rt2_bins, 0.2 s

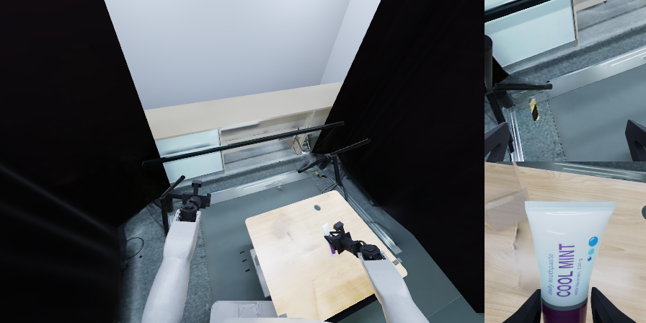R 437 -420 200, 61 31 -73, 46 -89 1, 38. L 594 280 352, 80 6 -60, -2 -99 -13, 89. Base. Camera 156 58 1082, 68 -1 -73, 0 -100 1

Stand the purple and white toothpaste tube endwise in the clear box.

0 140 146 133 133 120 119 164 128 128 128 128 128 128 2 128 128 128
